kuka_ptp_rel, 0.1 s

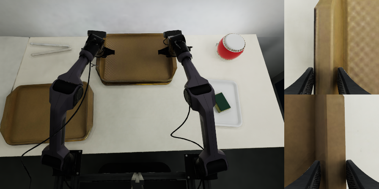R joints 7 147 -135 -10 63 14, 571 -187 83, 36 -10 -93, 6 -99 14, 31. L joints -17 138 -120 16 59 -22, 547 216 83, 35 15 -92, 6 -99 -14, 30. Camera -12 -13 942, 36 -1 -93, 3 -100 2

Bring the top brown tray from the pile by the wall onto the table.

R: PTP_REL {A1 0.00, A2 -0.11, A3 0.30, A4 0.01, A5 -0.20, A6 0.04}
R: GRIP(0.5)
L: PTP_REL {A1 0.00, A2 0.08, A3 -0.16, A4 0.02, A5 0.08, A6 0.02}
L: GRIP(0.1)
